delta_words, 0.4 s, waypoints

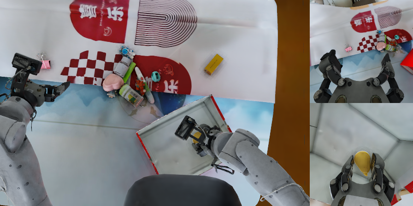R 145 1245 125, -34 91 22, 54 -1 84, 52. L -308 1063 289, 25 61 75, 94 2 -33, 121. Camera 1287, 0 98 19, 100 0 0

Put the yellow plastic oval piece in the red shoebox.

R left 2 down 8 tipaway 0 open 12
